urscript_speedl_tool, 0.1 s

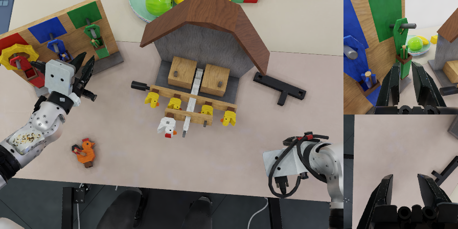R 252 707 88, -13 97 19, -20 -21 96, 36. L -180 648 282, 37 19 91, 92 3 -38, 16. Camera 820, 0 97 24, 100 0 0

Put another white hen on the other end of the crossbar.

speedl(in_tool([-0.109, -0.035, 0.062, 0.32, -0.43, 0.39]), a=5) # right
rq_move(139) # right
speedl(in_tool([0.000, 0.000, 0.000, 0.00, 0.00, 0.00]), a=5) # left
rq_move(203) # left
